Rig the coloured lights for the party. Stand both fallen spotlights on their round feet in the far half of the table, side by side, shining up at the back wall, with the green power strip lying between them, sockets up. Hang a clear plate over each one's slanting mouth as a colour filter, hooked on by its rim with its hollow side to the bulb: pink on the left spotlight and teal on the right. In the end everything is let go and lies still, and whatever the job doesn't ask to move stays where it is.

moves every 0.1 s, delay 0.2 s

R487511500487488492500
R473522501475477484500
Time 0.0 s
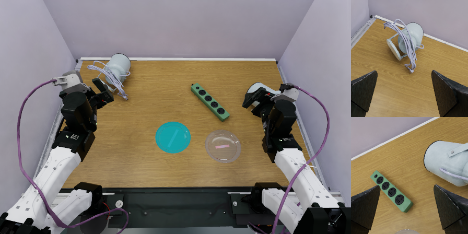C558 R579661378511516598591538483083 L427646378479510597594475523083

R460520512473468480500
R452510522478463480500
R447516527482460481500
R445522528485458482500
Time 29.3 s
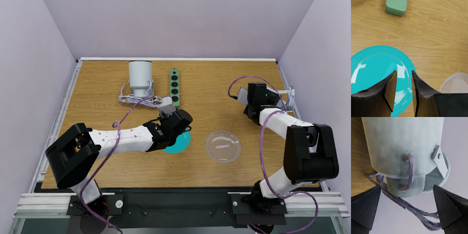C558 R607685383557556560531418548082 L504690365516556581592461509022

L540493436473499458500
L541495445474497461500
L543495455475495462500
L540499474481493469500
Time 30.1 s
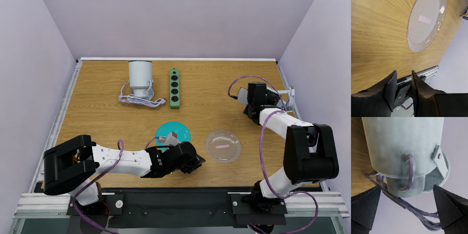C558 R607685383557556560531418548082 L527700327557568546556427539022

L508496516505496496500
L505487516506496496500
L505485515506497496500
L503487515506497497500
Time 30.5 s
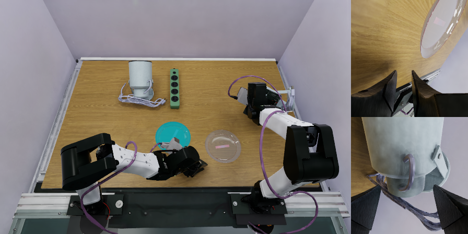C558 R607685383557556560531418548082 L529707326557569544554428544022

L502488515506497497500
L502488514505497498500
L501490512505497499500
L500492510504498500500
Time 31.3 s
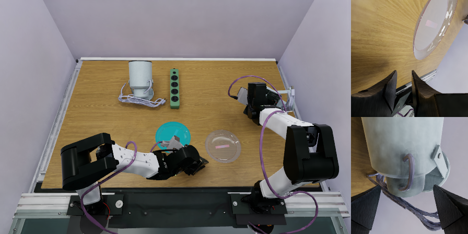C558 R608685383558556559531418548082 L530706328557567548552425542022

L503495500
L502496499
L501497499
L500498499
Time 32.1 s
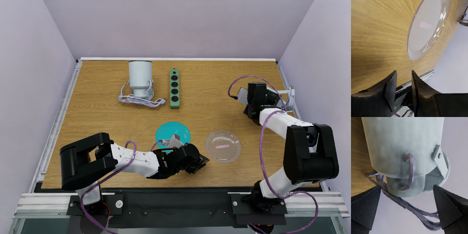C558 R608685383558556559531418548082 L531704329558565549550424542022

L500502499
L500502499
L500502499
L500502499
R503504500
R506508500
R506507500
R504504502
R500499505
R498497506502498500500
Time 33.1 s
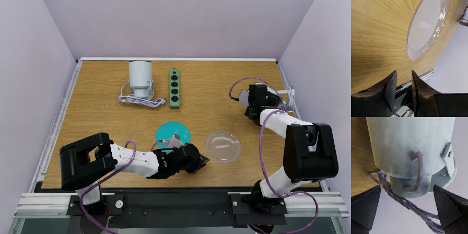C558 R609688381559557557531419549082 L531704329558565549550424542022

R498498506
R498498505
R501498508502498500500
R504499510503498500500
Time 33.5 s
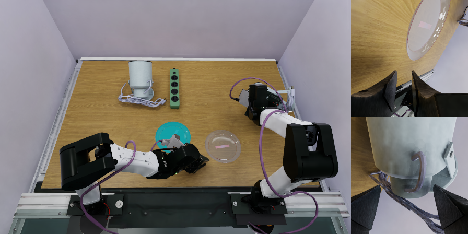C558 R610688382559557557531419549082 L531704329558565549550424542022

R507501510503498500500
R508503510
R507503509
R506504508
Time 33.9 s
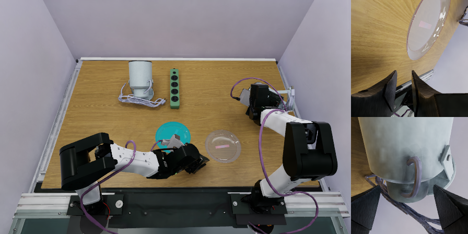C558 R612688383559556558530418548082 L531704329558565549550424542022

R504504507
R504504506
R504505505501499501500
R504505505
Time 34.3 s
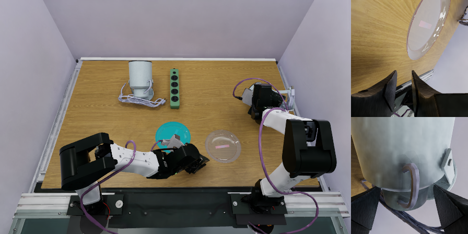C558 R614689385560555559530417547082 L531704329558565549550424542022

R502505503
R500503503
R499501502
R499501502
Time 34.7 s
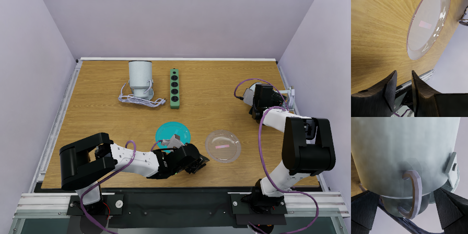C558 R616690385560555558530417547082 L531704329558565549550424542022

R499502502
R498502502
R498502501
R499502501
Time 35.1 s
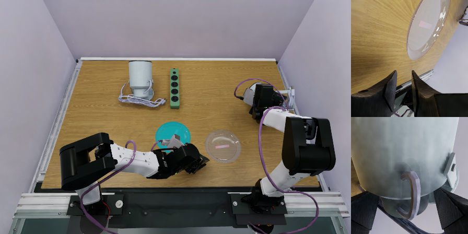C558 R616690386560555559530417547082 L531704329558565549550424542022

R499501500
hold
hold
hold
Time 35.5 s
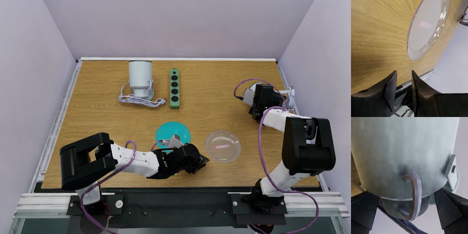C558 R616690386559555560530417547082 L531704329558565549550424542022

R500500500499500500460
R500500500499500500460
R500500500499500500460
R500500500499500500460
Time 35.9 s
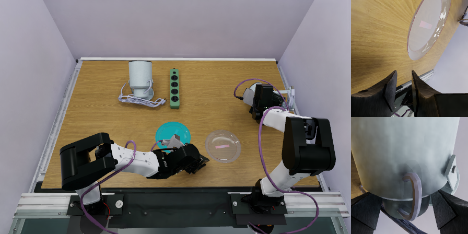C558 R616690386559555560530417547071 L531704329558565548550424542022

R500500500499500500460
R500500500499500500460
R498496495497501503490
R495492491495501506490
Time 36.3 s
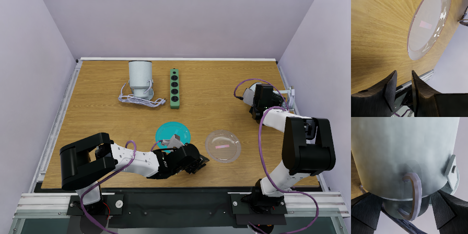C558 R616690386558555560530417547070 L531704329558565548550424542022

R487483492497501514490
R480474492501502521490
R469464499509503530490
R460455508518504538490
R451450522526505543490
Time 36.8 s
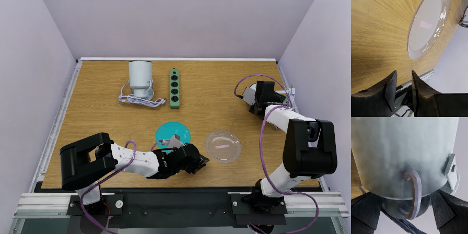C558 R613689384553564556538424552070 L531704329558565548550424542022

R445445533532505546490
R440446542534505547490
R437446548534505547490
R433448552533503548490
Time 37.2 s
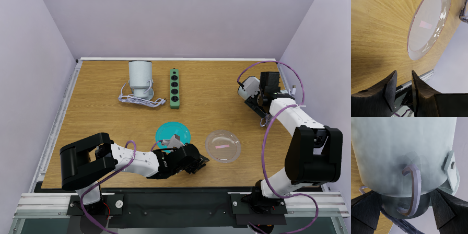C558 R602685386530574560567439542070 L531704329558565548550424542022

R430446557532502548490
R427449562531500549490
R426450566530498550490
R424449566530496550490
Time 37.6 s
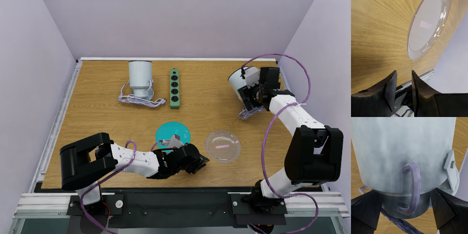C558 R586685392504573569590467529070 L531704329558565548550424542022

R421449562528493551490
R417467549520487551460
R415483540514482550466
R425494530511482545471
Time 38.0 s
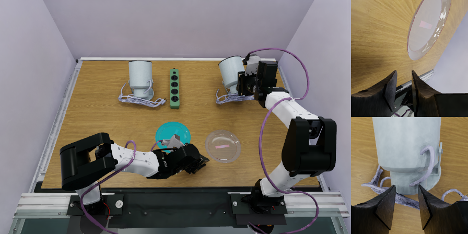C558 R571680408481554582598501522031 L531704329558565548550424542022

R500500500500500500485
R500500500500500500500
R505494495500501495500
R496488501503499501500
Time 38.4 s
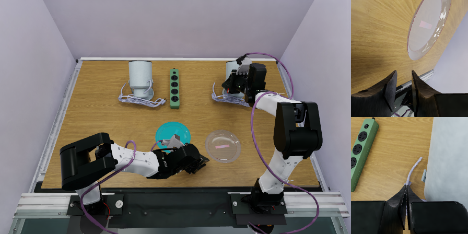C558 R557686415460544580591529530000 L531704329558565548550424542022

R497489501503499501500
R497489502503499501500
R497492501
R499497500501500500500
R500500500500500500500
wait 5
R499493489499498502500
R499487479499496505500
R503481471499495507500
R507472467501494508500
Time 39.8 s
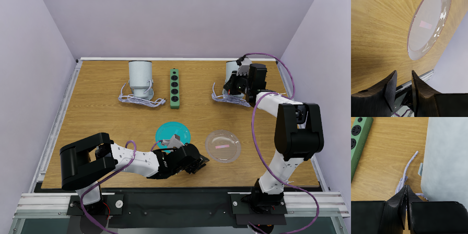C558 R558687414461546579592528529000 L531704329558565548550424542022

R512466469504493509500
R514468471505492509500
R519478472504491510540
R523485474503491510540
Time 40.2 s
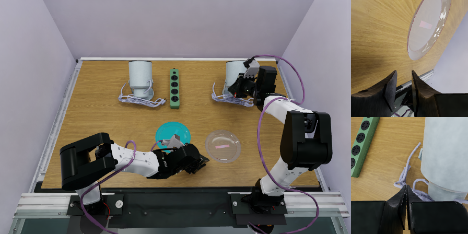C558 R562681406456543579589533532000 L531704329558565548550424542022

R528492479504491509540
R530494484505491509540
R530499493506491508540
R529505501507491508528
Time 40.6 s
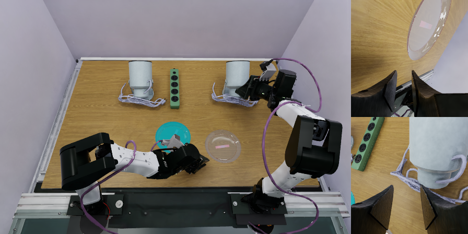C558 R573678401451538578585540534048 L531704329558565548550424542022

R525521511503493509506
R523528518501495508500
R513514517503495505500
R505498512506496503500
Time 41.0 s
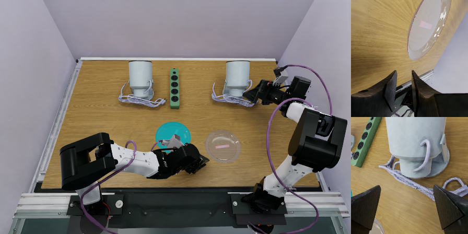C558 R584685400446533577580548535082 L531704329558565548550424542022

R499485506507496501500
R498482505508496500500
R498484504506497501500
R498485504505497501500
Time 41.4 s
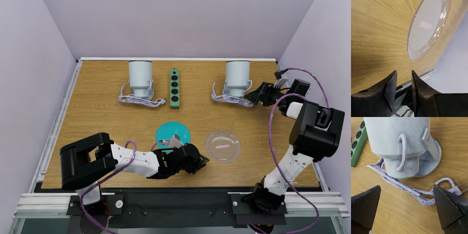C558 R587690403444532577578551536082 L531704329558565548550424542022

R499487504504498501500
R499490503
R500494501
R500498499
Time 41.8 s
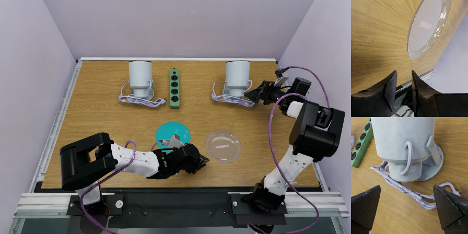C558 R586687404442529576577549540082 L531704329558565548550424542022

hold
hold
hold
R496503506
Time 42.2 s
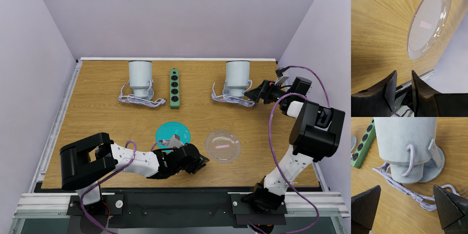C558 R586687404442528576577550540082 L531704329558565548550424542022

R491506512500502499500
R486510515
R483515517500501499500
R482520515498500500500
R485525513496501500500
R492521509496502500500
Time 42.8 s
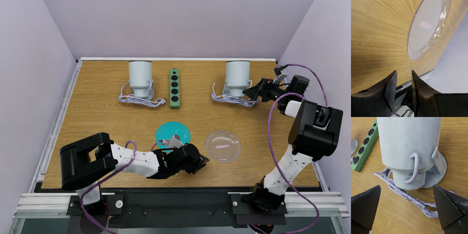C558 R584686406441526577577549542082 L531704329558565548550424542022

R495516508497502499500
R497513506498502499500
R497513506498502499500
R497514505497502499500
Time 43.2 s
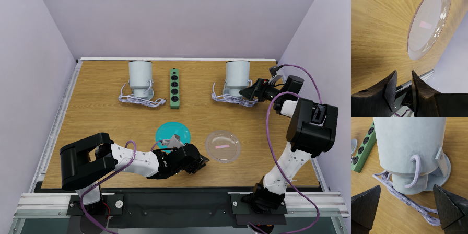C558 R581688408441526576576550542082 L531704329558565548550424542022

R497515504497502499500
R497514503497501499500
R498509502
R500503501
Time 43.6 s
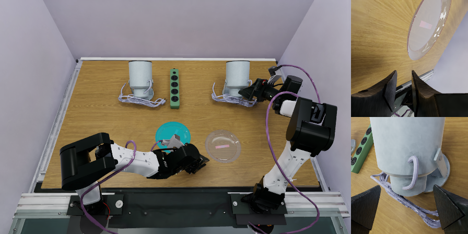C558 R581690409441527576576550541082 L531704329558565548550424542022

hold
hold
hold
hold
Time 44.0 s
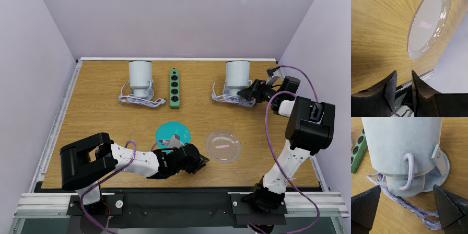C558 R581692409442529576577550539082 L531704329558565548550424542022

R498499503
R495500506
R495500506
R496503503
R498504500
R501504500
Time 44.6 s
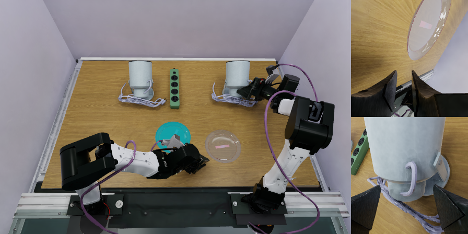C558 R580691411442528576577549540082 L531704329558565548550424542022

R501503500
R500503500
R498505502
R495506504500501500500
R492508506
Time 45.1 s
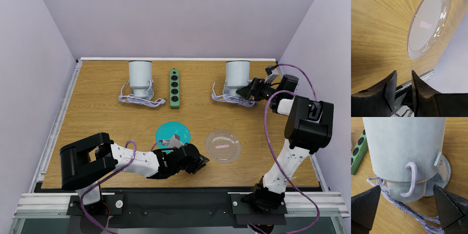C558 R579691411442529576577549540082 L531704329558565548550424542022

R490508506
R490507506500500500500
R492506505
R494505504
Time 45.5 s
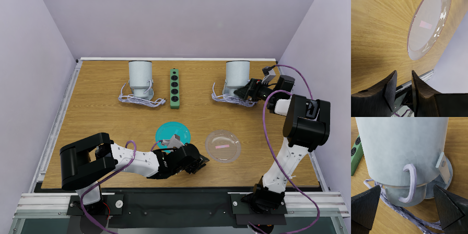C558 R577694412442529576577550540082 L531704329558565548550424542022

R494503505501500501500
R494503504501499501500
R493503504
R494502503
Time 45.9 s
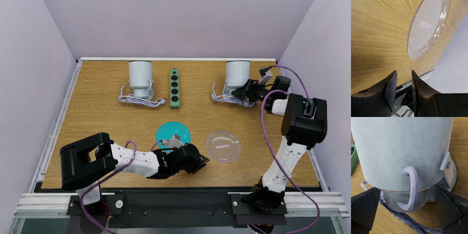C558 R575697413442530576577550539082 L531704329558565548550424542022

R495499503
R497498503
R499497502
R500498502
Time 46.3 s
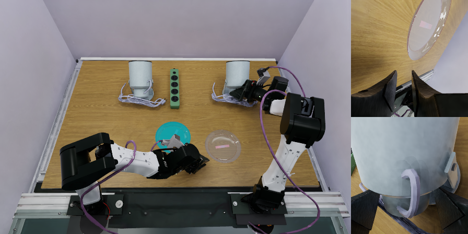C558 R574698414441530575576551540082 L531704329558565548550424542022

R499498501
R499498501
R499498501
hold
hold
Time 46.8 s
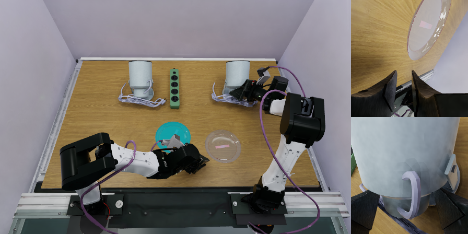C558 R574698414441529575576550540082 L531704329558565548550424542022

hold
hold
hold
R500500500499500500460
R500500500499500500460
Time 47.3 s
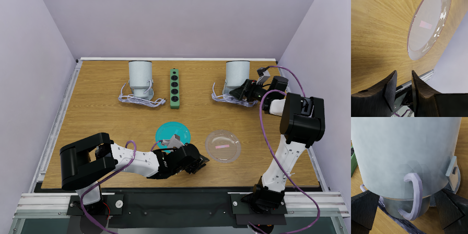C558 R574697414441529576576550540082 L531704329558565548550424542022

R500500500499500500460
R500500500499499500460
R500500500499499500460
R500500500500499500460
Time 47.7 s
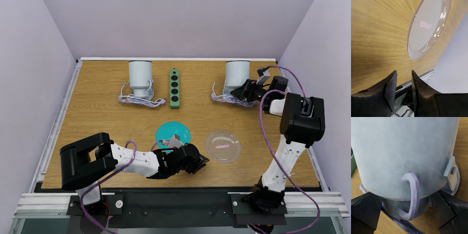C558 R574697414441529576577550540070 L531704329558565548550424542022

R499493499499501500490
R498486499497502500490
R490475502498503499490
R483465505500504498490
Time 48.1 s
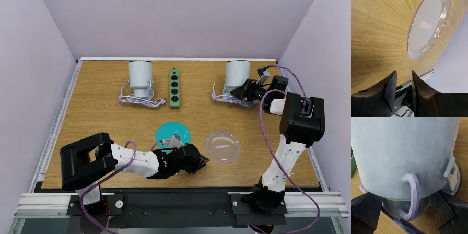C558 R574697414441530575576551539070 L531704329558565548550424542022

R466459507504505499490
R452454509508503500490
R444457510513501501490
R443461510516500502490
